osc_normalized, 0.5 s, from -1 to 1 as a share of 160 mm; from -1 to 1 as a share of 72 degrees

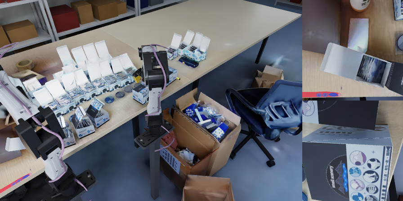R 227 -350 115, 19 4 -98, -97 -14 -20, 94. L 274 272 305, 48 0 -88, 1 -100 0, 94. Camera -511 230 836, 57 -49 -66, -65 -76 -1

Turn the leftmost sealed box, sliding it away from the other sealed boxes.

[0.083, 0.014, -0.168, -0.002, 0.004, 0.000, -1.00, 0.000, 0.000, 0.000, 0.000, 0.000, 0.000, -1.00]
